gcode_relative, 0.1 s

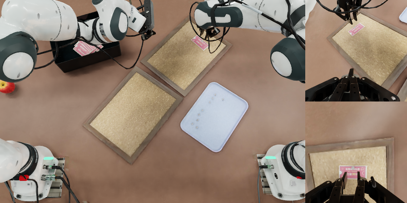R 617 -238 61, 0 0 -100, -72 -69 0, 29. L 583 22 130, 17 -52 -84, -98 -5 -17, 0. Camera -91 12 1038, 34 1 -94, 0 -100 -1

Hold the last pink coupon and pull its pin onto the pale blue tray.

T1 G91 G1 X0.0 Y0.0 Z0.0 A0.0 B0.0 C0.0 S28.8
T2 G91 G1 X-0.1 Y-27.3 Z-4.9 A-3.8 B0.2 C4.4 S0.0
